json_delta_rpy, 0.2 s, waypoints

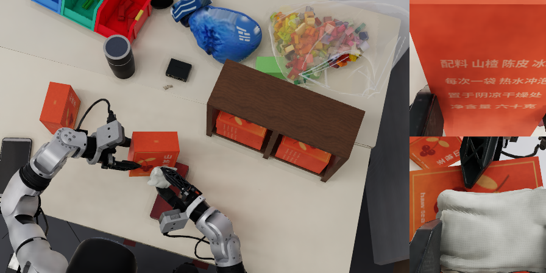R 277 -6 168, 42 91 -3, 41 -16 90, 57. L 314 70 150, 24 -80 -54, -88 -42 23, 49. Camera 42 -174 1392, 28 8 -96, 30 -95 0

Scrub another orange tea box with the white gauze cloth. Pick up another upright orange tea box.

{"right": {"position": {"x": 4.8, "y": 8.3, "z": -2.5}, "rotation": {"roll": 1.1, "pitch": -5.9, "yaw": 1.7}, "grip": 0.20}, "left": {"position": {"x": 2.3, "y": -7.1, "z": -2.6}, "rotation": {"roll": -0.5, "pitch": 3.8, "yaw": -4.0}, "grip": 0.08}}
